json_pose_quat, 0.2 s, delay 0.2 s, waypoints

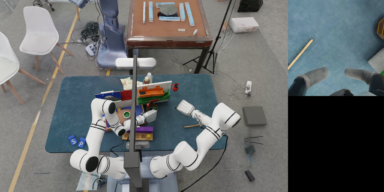R 366 -306 204, 16 4 -99, 64 76 13, 26, tips 2 97 122, -13 120 150, -15 79 83, -30 81 74, -49 81 77. L 384 -60 183, 55 20 -81, 13 -98 -15, 41, tips 6 89 127, 26 126 147, 27 71 84, 38 80 72, 51 86 60. Camera -151 -24 1290, 52 -2 -85, -4 -100 0
{"right": {"position": [0.366, -0.306, 0.204], "rotation": [0.069, 0.344, 0.935, 0.044], "gripper": 0.026, "thumb": [0.002, 0.097, 0.122], "index": [-0.013, 0.120, 0.150], "middle": [-0.015, 0.079, 0.083], "ring": [-0.030, 0.081, 0.074], "little": [-0.049, 0.081, 0.077]}, "left": {"position": [0.384, -0.060, 0.183], "rotation": [0.092, -0.950, -0.041, -0.294], "gripper": 0.041, "thumb": [0.006, 0.089, 0.127], "index": [0.026, 0.126, 0.147], "middle": [0.027, 0.071, 0.084], "ring": [0.038, 0.080, 0.072], "little": [0.051, 0.086, 0.060]}}

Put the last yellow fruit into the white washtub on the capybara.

{"right": {"position": [0.366, -0.306, 0.205], "thumb": [0.002, 0.097, 0.121]}, "left": {"position": [0.345, -0.062, 0.149], "rotation": [0.073, -0.955, -0.020, -0.287], "thumb": [0.005, 0.090, 0.126], "index": [0.027, 0.124, 0.146]}}
